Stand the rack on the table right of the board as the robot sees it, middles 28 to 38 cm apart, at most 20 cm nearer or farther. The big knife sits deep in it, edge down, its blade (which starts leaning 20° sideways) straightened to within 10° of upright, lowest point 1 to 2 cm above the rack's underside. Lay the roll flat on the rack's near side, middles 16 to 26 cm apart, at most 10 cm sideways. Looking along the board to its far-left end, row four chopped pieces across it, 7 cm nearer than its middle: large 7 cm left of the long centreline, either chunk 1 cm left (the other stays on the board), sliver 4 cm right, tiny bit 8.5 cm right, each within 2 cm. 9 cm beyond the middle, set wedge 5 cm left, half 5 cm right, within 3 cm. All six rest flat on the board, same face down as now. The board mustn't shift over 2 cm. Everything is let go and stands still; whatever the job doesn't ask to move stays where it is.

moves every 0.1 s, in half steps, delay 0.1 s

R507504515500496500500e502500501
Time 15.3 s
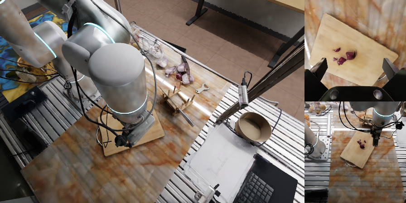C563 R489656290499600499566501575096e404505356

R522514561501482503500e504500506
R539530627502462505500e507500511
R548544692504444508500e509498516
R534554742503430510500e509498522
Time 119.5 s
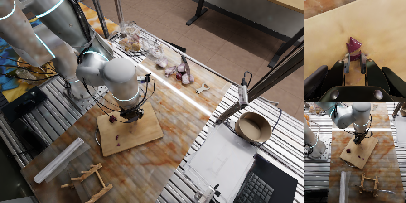C563 R478693318500600500400500497020e415510344

R500500500500500500495
R500500500500500500495
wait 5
R500496500
R500490500
R503480499
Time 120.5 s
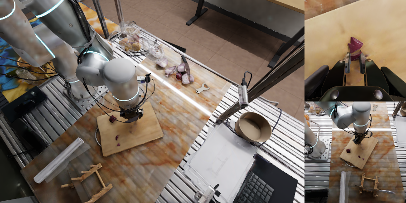C563 R478693318500600500400500497019e415510344

R505470498
R510464495
R512464496
R514476497
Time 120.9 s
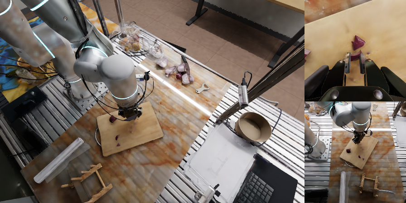C563 R477689318499600501400499497019e411508347

R512488496
R505496498
R503496497
R503496497
R505496498
R505496498
R505496498
R505496498
R505496498
R503498499
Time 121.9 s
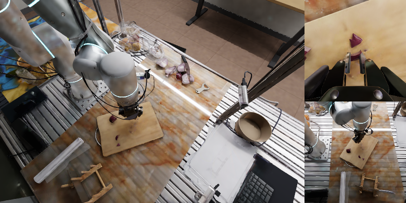C563 R478687318500600500400500497019e408507348

hold
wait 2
R470504476e491500497
R400514434501500503490e470498494
R335526410504502506490e454498492
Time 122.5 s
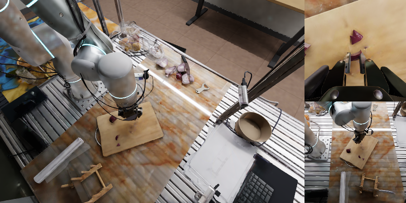C563 R475687314501600500400501495018e407507348

R342526432506506506490e460498494
R413514475503508503490e479498499
R477504498
hold
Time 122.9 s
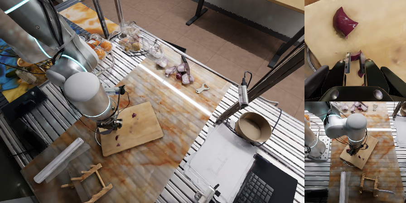C563 R453690303498600502400498497018e401507347

hold
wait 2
R497504501
R497506501
R497508501
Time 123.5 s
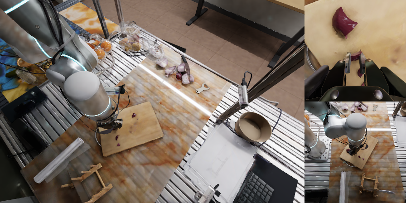C563 R453690303499600502400499497018e401507347

R497508503
R497508501
R497508501
R497510501
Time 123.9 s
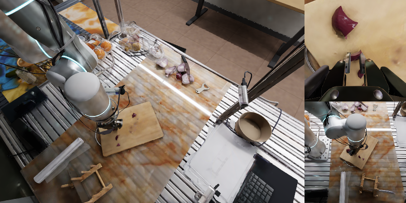C563 R453691303499600502400499497018e402507346

R497510503
R497510503
R497508503
R497506503
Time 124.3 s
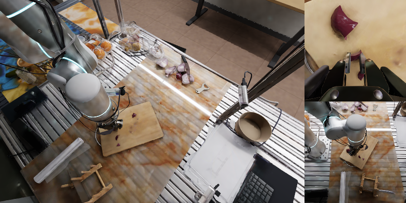C563 R453692303499600502400499497018e403508345

R497504501
hold
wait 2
R499502502502500501540
R500500500502500501540
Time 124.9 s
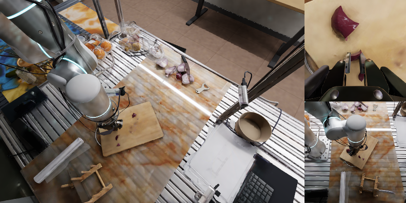C563 R452693304498600502400498497018e403508344

R503498499500500500540
R505496498498500499540
R503486499500500500540
R500474500500500500537
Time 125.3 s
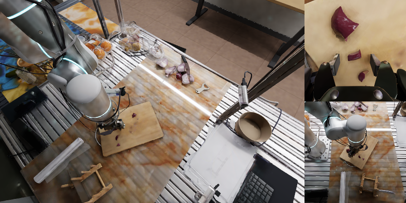C563 R452693304498600503400498497066e403508345

R506466494499500497523
R511472493497500497510
R508486495
R505494498
